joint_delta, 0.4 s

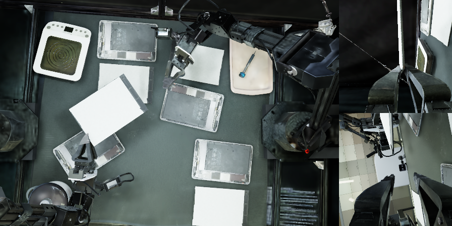R joints -47 34 8 74 88 -41, 137 -42 126, -79 57 -22, 15 -17 -97, 26. L joints -42 32 30 58 105 -65, -16 186 128, 99 -14 -1, -1 1 -100, 3. Camera 6 -12 840, 7 -6 -100, 0 -100 6

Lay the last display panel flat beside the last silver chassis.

R525560433572540490501 L478504482528505515497
